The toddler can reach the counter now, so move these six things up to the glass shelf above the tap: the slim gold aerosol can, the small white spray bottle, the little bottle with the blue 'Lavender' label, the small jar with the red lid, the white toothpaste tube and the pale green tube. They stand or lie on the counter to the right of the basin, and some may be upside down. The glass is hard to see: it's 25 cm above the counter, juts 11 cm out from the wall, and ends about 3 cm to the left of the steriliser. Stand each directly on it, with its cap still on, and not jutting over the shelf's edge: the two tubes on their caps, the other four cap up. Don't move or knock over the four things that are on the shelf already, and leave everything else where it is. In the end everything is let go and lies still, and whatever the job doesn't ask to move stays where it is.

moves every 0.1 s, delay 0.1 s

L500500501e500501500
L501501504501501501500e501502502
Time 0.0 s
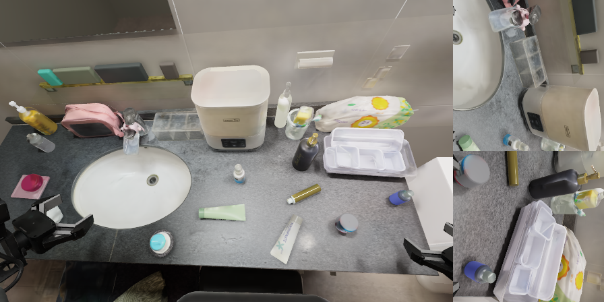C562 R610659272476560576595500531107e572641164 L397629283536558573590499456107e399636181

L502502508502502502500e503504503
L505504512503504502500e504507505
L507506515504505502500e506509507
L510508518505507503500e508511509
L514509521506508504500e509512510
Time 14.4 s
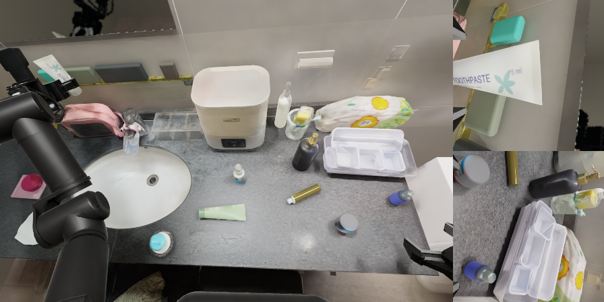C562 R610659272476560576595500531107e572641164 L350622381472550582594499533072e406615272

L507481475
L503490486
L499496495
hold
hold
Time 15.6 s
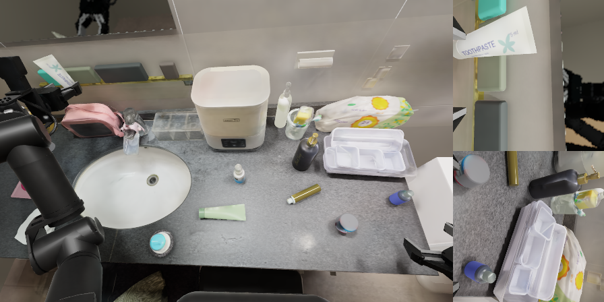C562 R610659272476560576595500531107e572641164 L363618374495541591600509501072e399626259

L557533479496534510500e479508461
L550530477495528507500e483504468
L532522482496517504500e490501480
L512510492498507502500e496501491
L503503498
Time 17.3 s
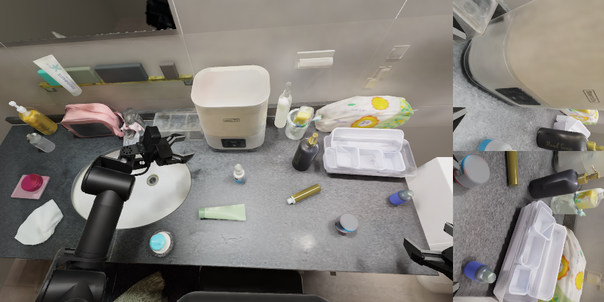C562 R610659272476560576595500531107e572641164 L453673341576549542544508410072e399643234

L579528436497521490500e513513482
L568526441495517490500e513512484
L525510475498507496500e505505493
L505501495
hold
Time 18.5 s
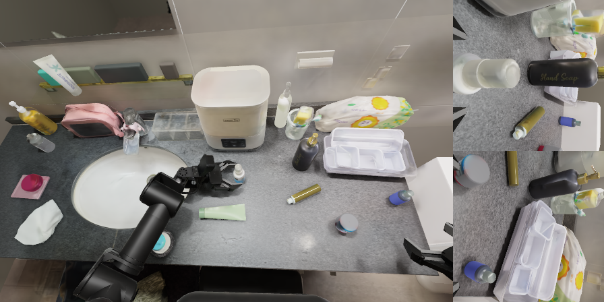C562 R610659272476560576595500531107e572641164 L495692322589541519521500402072e415652233

L499500502
hold
hold
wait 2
L499500500500499500460
L500500500500500500460
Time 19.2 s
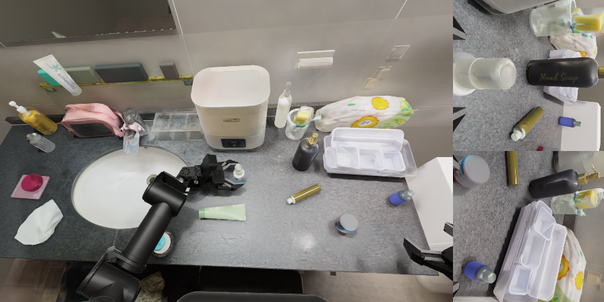C562 R610659272476560576595500531107e572641164 L496692323589541520522500402062e416652234

L500500499500500500460
L500500499500500500460
L500500499500500500460
L500500499500500500460
L500500500500500500460
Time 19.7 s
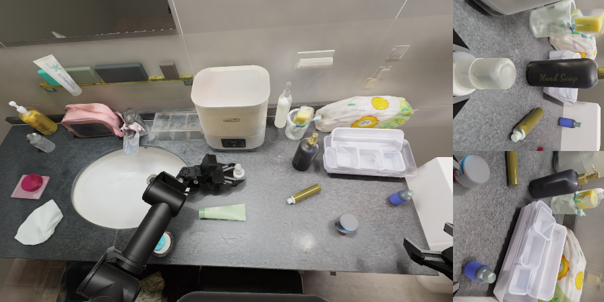C562 R610659272476560576595500531107e572641164 L496692323589541520521500402042e415652234

L500484500
L500469500
L493452505501498500490
L485446508501496500490
L471450515502493501490
L461459520502491501490
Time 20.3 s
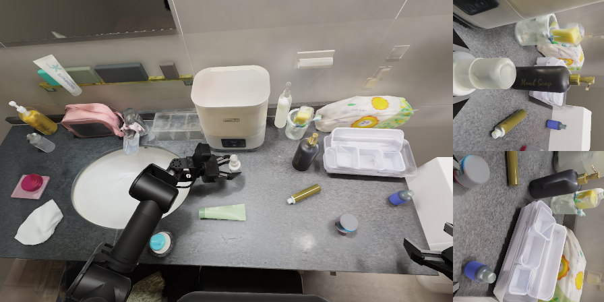C562 R610659272476560576595500531107e572641164 L492674325587543523526499403042e410649234

L455464523501489501490
L454466524501488501490
L454465524502488502490
L454465524502488502490
L454465524502488501490
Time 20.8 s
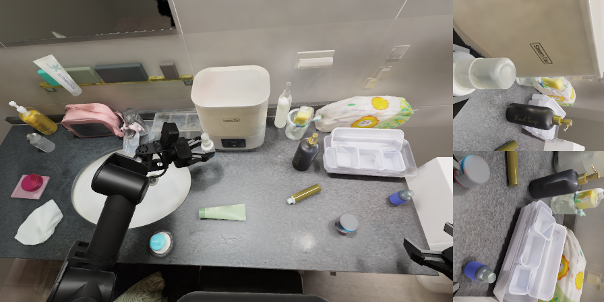C562 R610659272476560576595500531107e572641164 L467655338579545542546501411042e402644236

L454465523502488501490
L453465523501489501490
L453464524502489502490
L453465524502488502490
L454465523501488501490
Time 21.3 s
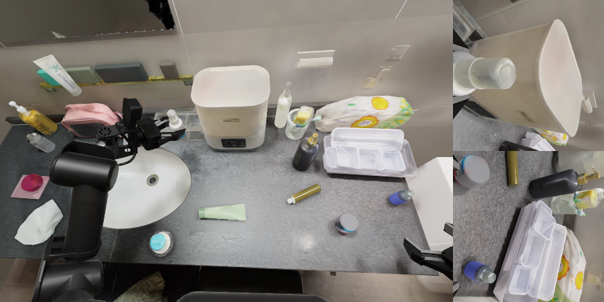C562 R610659272476560576595500531107e572641164 L446641349568547556562504422042e397638240

L453465524501488501490
L453464524502488501490
L453465523502488502490
L453465523501488502490
L460470520501490501490
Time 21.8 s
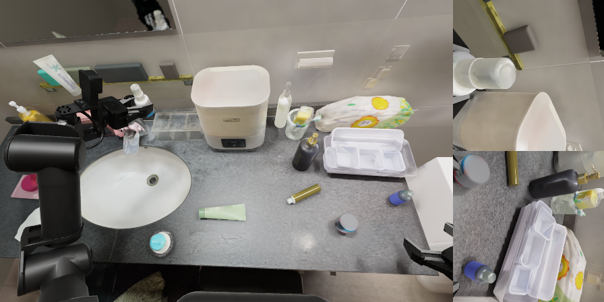C562 R610659272476560576595500531107e572641164 L422625361553548570577507437042e393630248

L467474517501492501490
L482486509501496500490
L494494503
hold
hold
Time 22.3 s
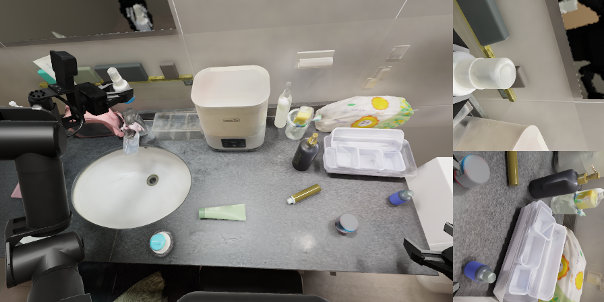C562 R610659272476560576595500531107e572641164 L412617366546547575582508444042e392624253

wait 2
L495499505500498500490e501498502
L481500516501492499490e502497506
L462502528503485497490e505496510
L447506535503480496490e507495513
L437510536503476495490e508493516
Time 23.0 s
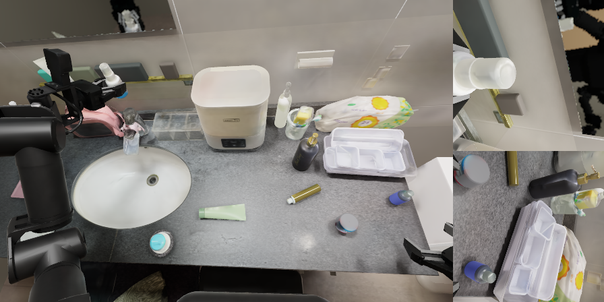C562 R610659272476560576595500531107e572641164 L400618375535544583591507458042e393623256

L434514533502475495490e508491517
L438519526501476495490e508491517
L447518519500478496490e507491515
L461517512499483497490e506492512
L478510506499490498490e504494508
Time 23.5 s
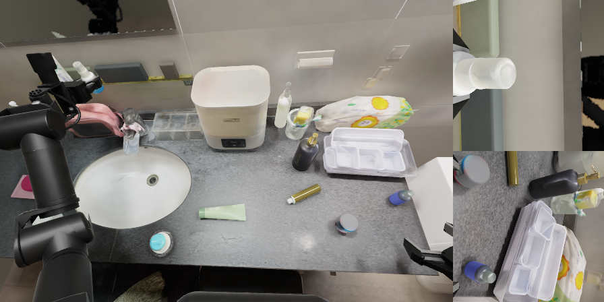C562 R610659272476560576595500531107e572641164 L370627389499541591600501500042e397619263

L493503503500496499490e502498503
L499499501
hold
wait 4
L500500501
L500501501
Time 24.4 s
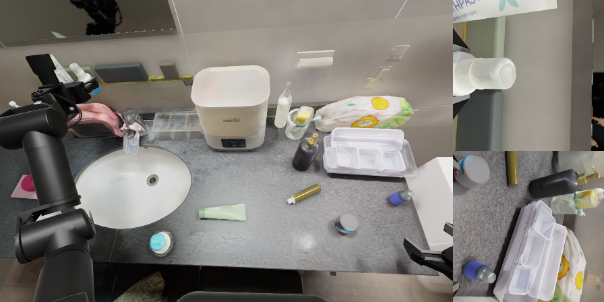C562 R610659272476560576595500531107e572641164 L366629390494541591600500506042e398618264

L500503500
L500503500
L500504500
L500504500
L500504500
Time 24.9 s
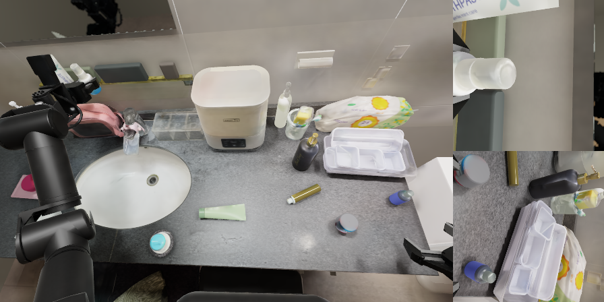C562 R610659272476560576595500531107e572641164 L366629390494541591600500506042e398618264

L500504500
L500504500
L500504500
L500504500
L500505500
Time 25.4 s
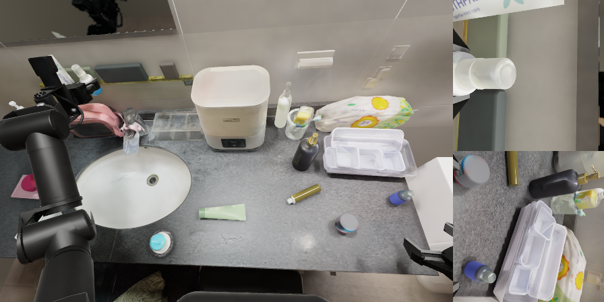C562 R610659272476560576595500531107e572641164 L366630391494541591600500506042e398619264

L500506499
L500506499
L500500500500500500490
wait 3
L500501500500500500528
L500501500500500500528
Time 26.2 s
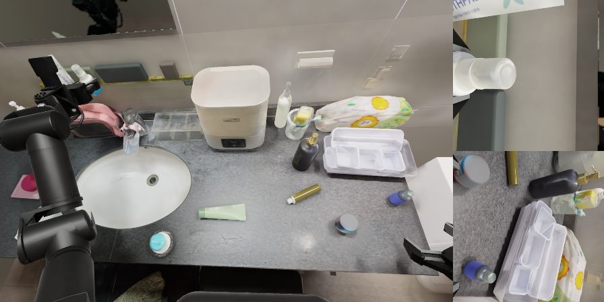C562 R610659272476560576595500531107e572641164 L366630391494540591600500506043e398619264

L500501500500500500525
L500500500500500500509
L501493490
L502486481
L501478471
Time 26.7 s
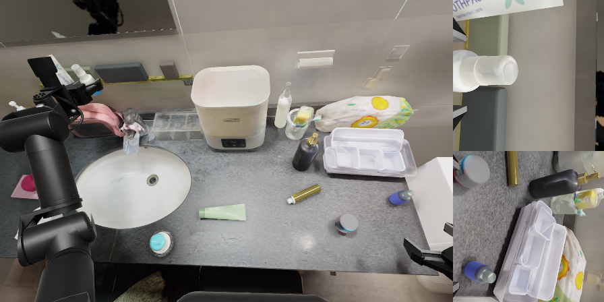C562 R610659272476560576595500531107e572641164 L367629388494541591600500506068e397620262

L502474465
L501476469
L500480474
L500490486
L499496495
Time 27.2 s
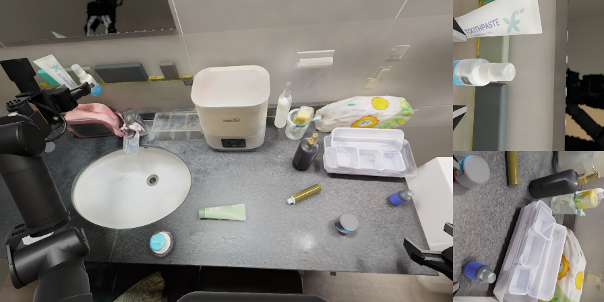C562 R610659272476560576595500531107e572641164 L367618374494540591600500506068e393624254

hold
hold
hold
L498501498e499499499
L493503494499499501500e496499495
L486506487498498502500e492499489
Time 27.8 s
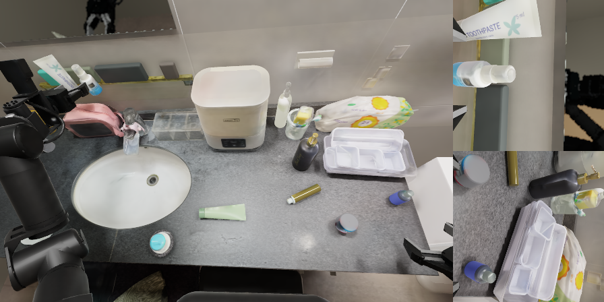C562 R610659272476560576595500531107e572641164 L367618373494541591600501506068e392624253

L479509481496498503500e488499483
L474511474495497505500e485498478
L471510469495497506500e483497473
L470510466494497507500e481493469
L471506464493497509500e479488467
